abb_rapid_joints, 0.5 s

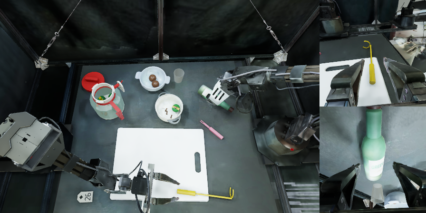R joints -35 -5 45 -10 38 -165, 198 -220 55, 21 10 -97, -75 66 -9, 62. L joints -29 30 35 -25 -62 11, -182 -37 89, -13 -99 -9, -99 14 -1, 36. Camera -223 11 811, 44 0 -90, -3 -100 -1
T_ROB_R: MoveAbsJ [-35.0,-4.7,44.6,-10.4,38.5,-165.3], vmax, fine, tool0;
T_ROB_R: g_MoveTo 62.3;
T_ROB_L: MoveAbsJ [-28.6,30.1,35.2,-24.5,-62.4,11.4], vmax, fine, tool0;
T_ROB_L: g_MoveTo 36.1;

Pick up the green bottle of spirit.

T_ROB_R: MoveAbsJ [-35.9,0.3,46.2,-12.1,32.6,-163.3], vmax, fine, tool0;
T_ROB_R: g_MoveTo 62.9;
T_ROB_L: g_MoveTo 36.5;
